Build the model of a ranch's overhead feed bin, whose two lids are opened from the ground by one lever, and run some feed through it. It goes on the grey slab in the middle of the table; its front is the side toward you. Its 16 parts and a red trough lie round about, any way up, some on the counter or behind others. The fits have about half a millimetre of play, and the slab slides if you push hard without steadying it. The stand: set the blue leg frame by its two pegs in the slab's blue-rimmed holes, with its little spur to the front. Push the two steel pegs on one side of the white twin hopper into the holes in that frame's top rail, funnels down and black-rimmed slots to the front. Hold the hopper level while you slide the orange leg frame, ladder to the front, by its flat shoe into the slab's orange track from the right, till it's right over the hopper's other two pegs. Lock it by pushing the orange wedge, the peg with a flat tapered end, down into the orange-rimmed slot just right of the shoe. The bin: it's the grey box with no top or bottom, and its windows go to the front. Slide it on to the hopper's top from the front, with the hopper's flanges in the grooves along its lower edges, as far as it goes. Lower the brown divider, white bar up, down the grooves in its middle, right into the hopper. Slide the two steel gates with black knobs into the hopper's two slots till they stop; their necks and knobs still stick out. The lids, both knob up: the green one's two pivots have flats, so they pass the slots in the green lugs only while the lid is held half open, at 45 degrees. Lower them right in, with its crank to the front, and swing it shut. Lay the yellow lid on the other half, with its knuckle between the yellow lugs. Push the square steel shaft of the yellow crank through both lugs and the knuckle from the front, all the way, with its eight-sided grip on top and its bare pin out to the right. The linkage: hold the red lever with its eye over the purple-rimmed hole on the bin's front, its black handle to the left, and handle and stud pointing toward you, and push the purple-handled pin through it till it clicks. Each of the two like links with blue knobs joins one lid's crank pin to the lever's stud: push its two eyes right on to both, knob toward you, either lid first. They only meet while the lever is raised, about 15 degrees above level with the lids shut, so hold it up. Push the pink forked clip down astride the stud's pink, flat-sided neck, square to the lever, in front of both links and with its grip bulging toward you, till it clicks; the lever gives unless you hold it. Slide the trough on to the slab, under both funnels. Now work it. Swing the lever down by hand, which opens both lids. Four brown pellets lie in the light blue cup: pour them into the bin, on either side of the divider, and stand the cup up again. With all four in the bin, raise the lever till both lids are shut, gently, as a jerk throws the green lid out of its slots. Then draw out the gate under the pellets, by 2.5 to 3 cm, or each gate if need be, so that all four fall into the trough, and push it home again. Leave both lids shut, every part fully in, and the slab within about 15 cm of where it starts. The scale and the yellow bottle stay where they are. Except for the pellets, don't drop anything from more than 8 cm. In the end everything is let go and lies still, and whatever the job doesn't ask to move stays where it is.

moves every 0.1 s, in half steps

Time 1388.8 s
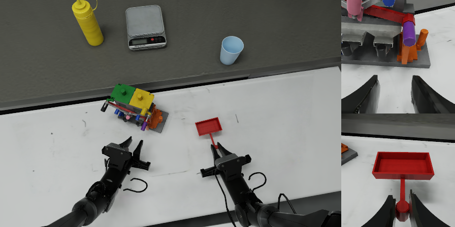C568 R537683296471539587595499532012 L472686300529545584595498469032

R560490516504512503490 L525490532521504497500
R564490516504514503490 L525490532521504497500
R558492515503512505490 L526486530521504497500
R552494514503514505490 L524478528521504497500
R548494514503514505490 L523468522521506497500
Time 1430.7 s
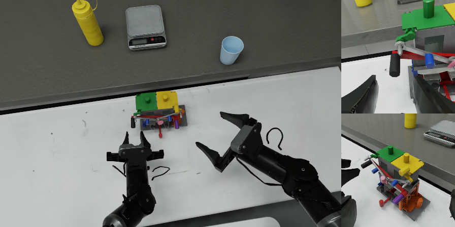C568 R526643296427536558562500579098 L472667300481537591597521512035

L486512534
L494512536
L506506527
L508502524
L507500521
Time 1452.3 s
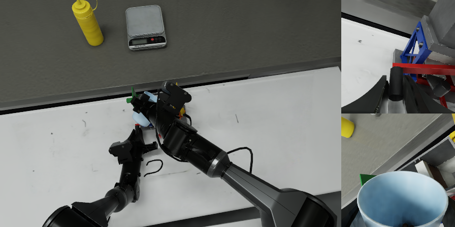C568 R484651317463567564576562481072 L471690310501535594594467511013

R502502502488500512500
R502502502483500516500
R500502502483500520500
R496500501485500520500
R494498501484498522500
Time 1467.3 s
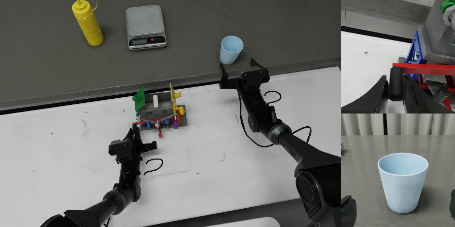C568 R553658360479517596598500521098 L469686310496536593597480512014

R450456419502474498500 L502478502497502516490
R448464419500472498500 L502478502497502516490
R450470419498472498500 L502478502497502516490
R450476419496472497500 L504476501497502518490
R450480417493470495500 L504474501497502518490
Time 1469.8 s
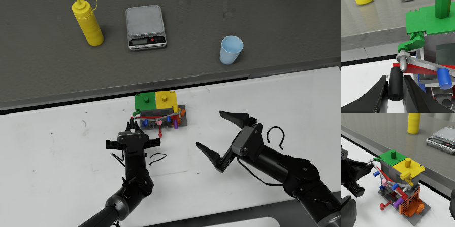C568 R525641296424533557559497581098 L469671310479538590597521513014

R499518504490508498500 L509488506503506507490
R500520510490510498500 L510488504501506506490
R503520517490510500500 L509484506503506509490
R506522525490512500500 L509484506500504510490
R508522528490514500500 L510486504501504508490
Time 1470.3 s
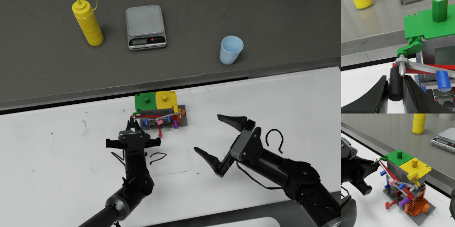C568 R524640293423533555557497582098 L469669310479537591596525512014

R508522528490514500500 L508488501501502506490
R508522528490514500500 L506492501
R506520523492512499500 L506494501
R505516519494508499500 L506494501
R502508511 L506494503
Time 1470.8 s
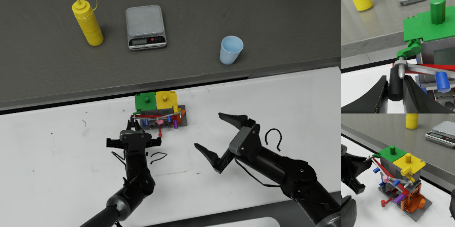C568 R525643296426536557562500579098 L470669310478536591596527512014

R499502504 L506494501
L504496501
L504496501
L504496501
L504498501
L504498501
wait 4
L502498500500502500514
L502500500500502500508
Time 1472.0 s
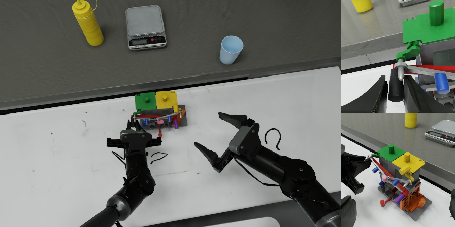C568 R525643296427536558562500578098 L470668310479536591595527512015

L502500500500500500505
L500506500
L498508500
L496508499
L498508500
L500502490
L501496482
L503486468
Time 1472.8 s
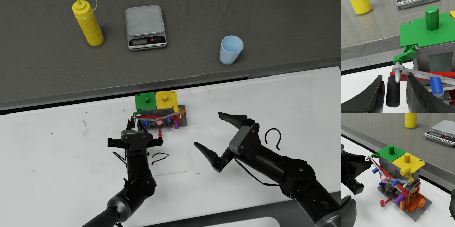C568 R525643296427536558562500578098 L471667309480535591596526511021

L503478458
L522502453501500496500
L538528451503500492500
L534536463501500492500
L541548474504500488508
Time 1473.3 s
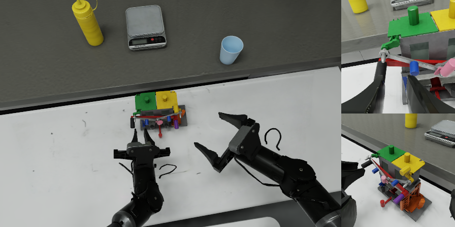C568 R525643296427536558562500578098 L478667302482534592597521512023

L547556483508500485508
L547556487509500483500
L554548503511500482505
L556534515513500480505
L557526521515500480500
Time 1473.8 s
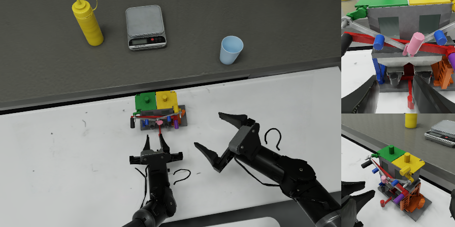C568 R525643296427536558562500578098 L489677301486530594599508513033

L548520518513500484500
L534520514510500489500
L523520510507500495500
L515516508505500497500
L511512506
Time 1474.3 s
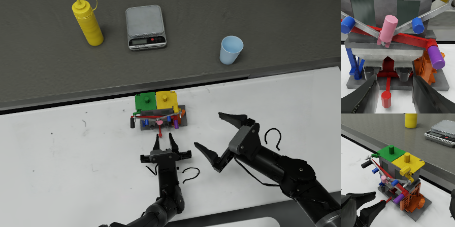C568 R525643296427536558562500578098 L495682304488528595599501512033

L511508506
L509508506504498499500
L509508506
L507508505
L504502503
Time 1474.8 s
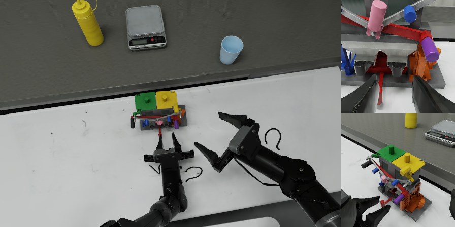C568 R525643296427536558562500579098 L497685305488527595599500512033

hold
L498494500
L498492500
L498492500
L498494500
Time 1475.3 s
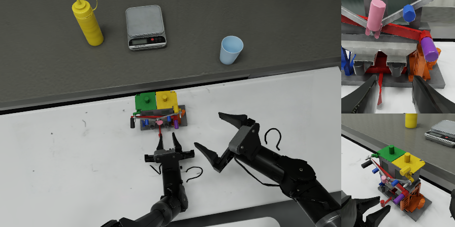C568 R525643296427536558562500579098 L498685305488527596599500513033

hold
hold
hold
hold
L498504514500500500492
L494506525500500500492
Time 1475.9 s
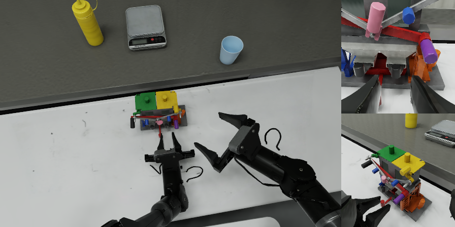C568 R525643296427536558562500579098 L498685306488525596599500513028

L492510535
L490512537
L492512527
L494512523
L495510521
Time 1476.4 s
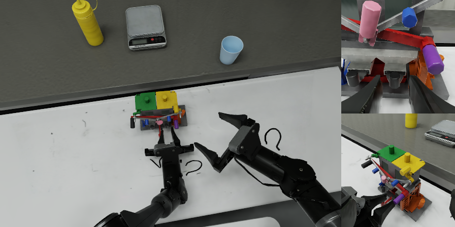C568 R525643296427536558562500579098 L497686311488525596599500513026

L494510523
L494508523
L495508521
L495506517
L495506515
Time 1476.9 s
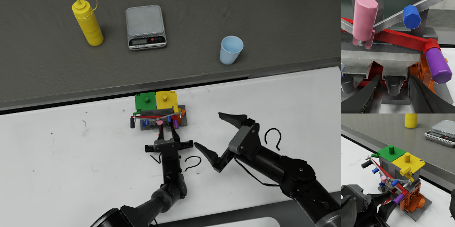C568 R525643296427536558562500579098 L497687314488525596599499513026

L494506513
L494504511
L494504509
L497502508
L497502506
L497502506
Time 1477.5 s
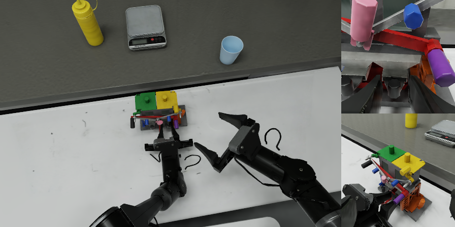C568 R525643296427536558562500579098 L497687315488525596599499513026

L497502506
L497500504
hold
hold
hold
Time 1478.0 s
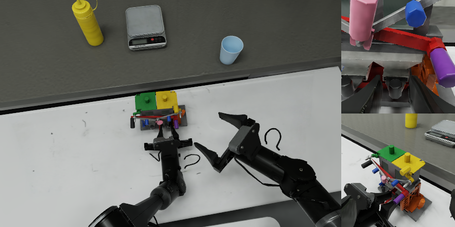C568 R525643296427536558562500579098 L496688315488526596599500513026

L500498500500500500474
L500498500500500500474
L500498500500500500488
L500498500500498500488
L500498500500498500488
hold
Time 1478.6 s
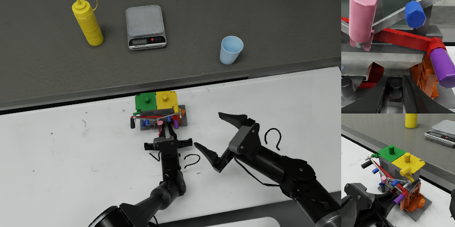C568 R525643296427536558562500579098 L496688316488526596599501513012

hold
hold
hold
hold
hold
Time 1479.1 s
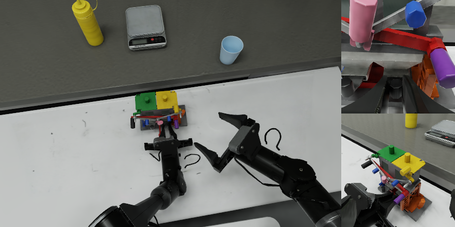C568 R525643296427536558562500579098 L496688316487527596599500513012

L501498494
L502498486
L501500482
L502500478
L502500474
L502500472
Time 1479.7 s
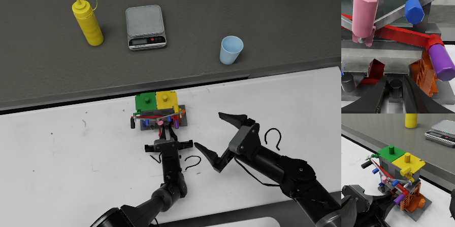C568 R525643296427536558562500579098 L497688314487527595599500514013

L502500474
L502500476
L500500476
L500500474
L499500480
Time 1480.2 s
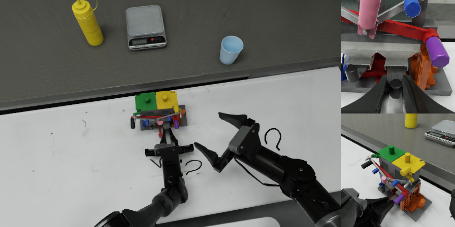C568 R525643296427536558562500579098 L497688310487527595599500514013

L500500486
L500500490
L498500489
L497500491
L499500492
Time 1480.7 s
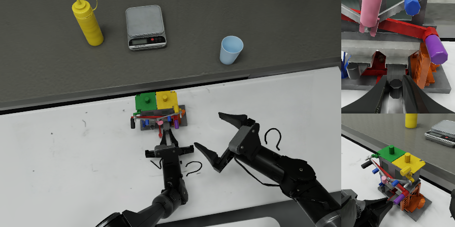C568 R525643296427536558562500579098 L497688309487527595599500514013

L499498494
L499498496
hold
hold
hold
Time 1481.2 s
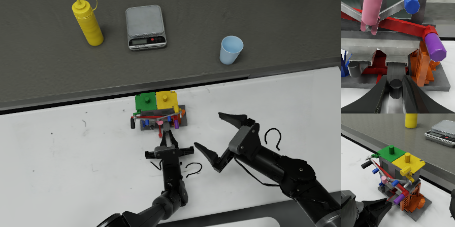C568 R525643296427536558562500579098 L497688309487527596599500513013

hold
hold
hold
hold
hold
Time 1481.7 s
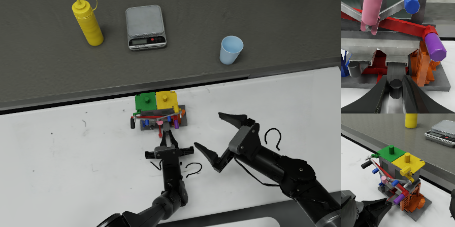C568 R525643296427536558562500579098 L497688309487526596599500514013

hold
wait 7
L497500508
L494500515
L495500519
L496498524
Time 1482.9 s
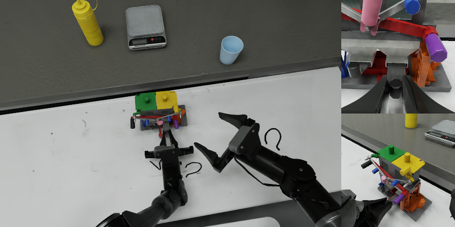C568 R525643296427536558562500579098 L497688309487526596599501513013

L498498528
L499498530
L500500524
L500500522
L502500525
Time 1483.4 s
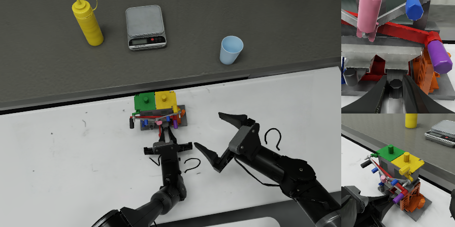C568 R525643296427536558562500579098 L496688312487527595599500514013

L502500523
L503500521
L503500517
L503498517
L503498519
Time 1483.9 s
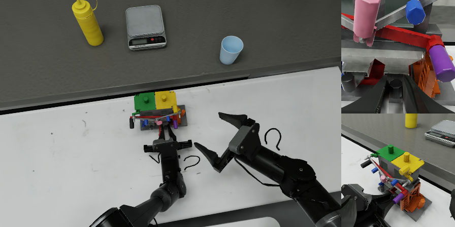C568 R525643296427536558562500579098 L496688314486527595599500514013

L503500517
L504500515
L504500511
L504500511
L504500511
L504500511
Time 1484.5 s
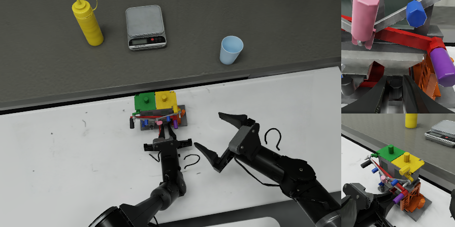C568 R525643296427536558562500579098 L496688315487526596599500514013

L505500509
L503500505
hold
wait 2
L506500501500502500490
L510498500500504500490
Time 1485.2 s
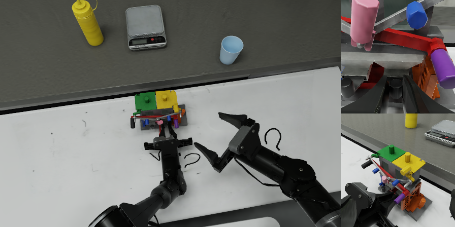C568 R525643296427536558562500579098 L496688316487526596599500513013

L512498498
L515498496500504500490
L517498497
L517498497500506500490
L509498497500504500490
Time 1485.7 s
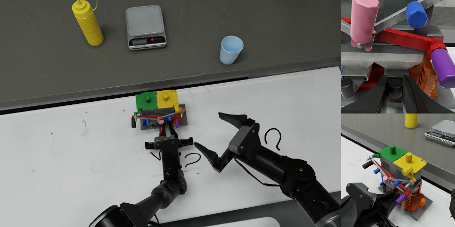C568 R525643296427536558562500579098 L497688316488526596599500513013

L502500498500500500490
L498500498
L496500497500498500490
L496500497
L496500497
L496500497
L496500497
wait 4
L500498500
hold
L500498502500500498514
L500498502500500498510
L500498500500500498507
hold
L504500499
L504500499
L506498489
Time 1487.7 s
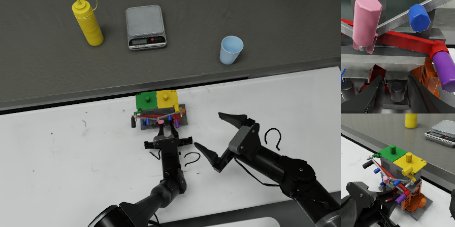C568 R525643296427536558562500579098 L496687317487526596599500513023

L507496479
L507496467
L507498455
L511480443498500500490
L514462437498498500490
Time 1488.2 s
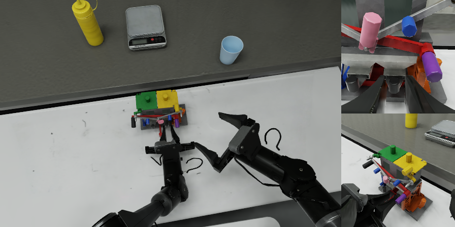C568 R525643296427536558562500579098 L498683311488525596599498513015

L518436438498496500487
L520422440496496501492
L509448467495498503494
L501480492495498505500
L500506510495500505500
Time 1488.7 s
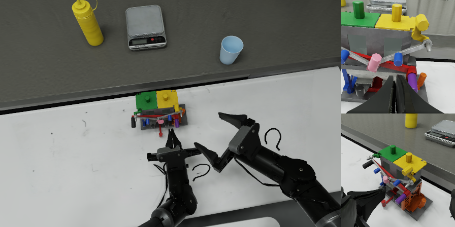C568 R525643296427536558562500579098 L501669304486524596599496516000

L499510516495502505500
L501514516495502505500
L501518518495504505500
L505518517495504505500
L506522511493504505500
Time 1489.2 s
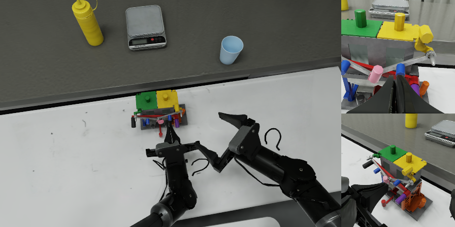C568 R525643296427536558562500579098 L500667307484524596598496517000

L511524506493506505500
L512526504493506505500
L510526502493506505500
L510526502493506505500
L510526502493506505500
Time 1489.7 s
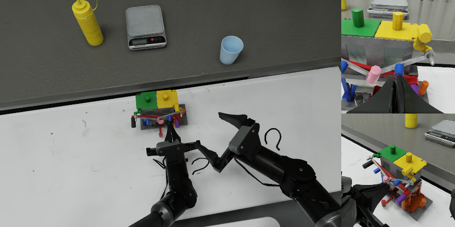C568 R525643296427536558562500579098 L500668307485525596599497516000

L508522501495504503500
L506512501
L502504500
hold
hold
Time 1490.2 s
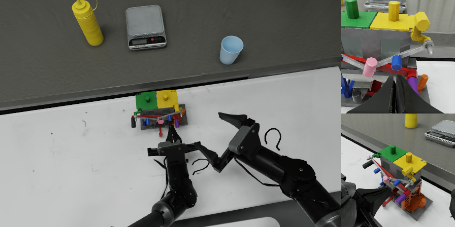C568 R525643296427536558562500579098 L501671308486526595599499515000

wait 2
L499498506
L496496514
L496496512
L498498514
L500500514
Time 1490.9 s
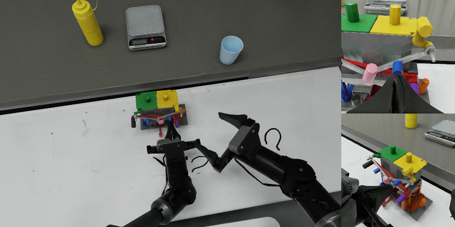C568 R525643296427536558562500579098 L500670310486526595599498515000

L500500514
L498500512
L499500508
L501500506
L501500506
